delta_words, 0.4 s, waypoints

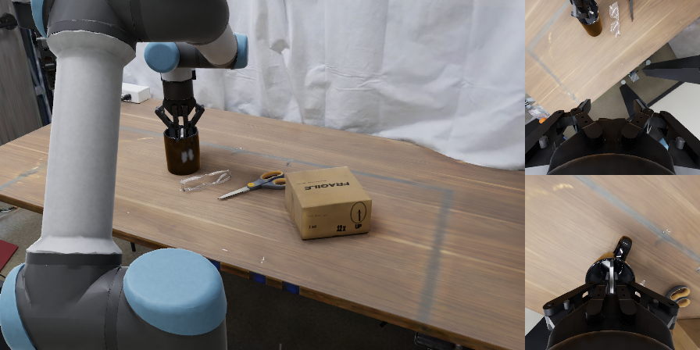R -213 519 1165, 0 100 0, 99 0 12, 7. L -428 301 952, 1 100 1, 43 1 -90, 85. Camera 620, 0 48 88, 100 0 0

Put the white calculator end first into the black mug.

R down 7 near 1 tipaway 0 close 7 L right 0
